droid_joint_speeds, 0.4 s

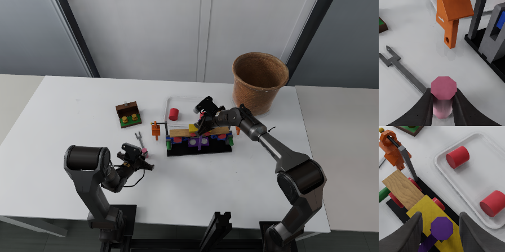R joints 34 100 -80 27 38 -39, 382 -1 196, 39 53 -75, 80 -59 0, 39. L joints -1 101 -7 21 -59 -6, 300 239 46, 81 -27 -52, -32 -95 -1, 22. Camera -141 24 937, 56 2 -83, 6 -100 2

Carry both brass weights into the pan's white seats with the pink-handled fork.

[0.00, 0.00, 0.00, 0.00, 0.00, 0.00, 0.61, -0.01, -0.01, 0.00, 0.00, 0.00, 0.00, 1.00]
